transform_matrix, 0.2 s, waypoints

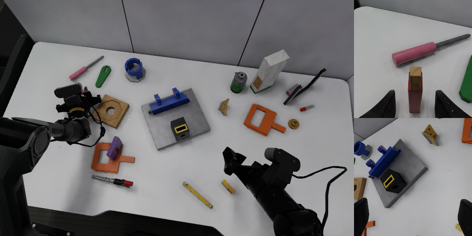R 284 -177 220, 67 35 -65, -10 -83 -55, 89. L 488 365 26, 80 37 -48, 43 -90 0, 39. Camera 101 -46 870, 38 6 -92, 16 -99 0
right matrix: 0.735 -0.098 0.671 0.284 -0.431 -0.832 0.350 -0.177 0.523 -0.546 -0.654 0.220; gripper: 0.089
left matrix: 0.430 0.425 0.796 0.488 0.205 -0.905 0.373 0.365 0.879 0.003 -0.476 0.026; gripper: 0.039

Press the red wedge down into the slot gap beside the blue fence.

right matrix: 0.737 -0.097 0.669 0.284 -0.429 -0.833 0.350 -0.178 0.523 -0.545 -0.655 0.220; gripper: 0.088
left matrix: 0.443 0.421 0.792 0.488 0.201 -0.907 0.370 0.366 0.874 -0.005 -0.486 0.019
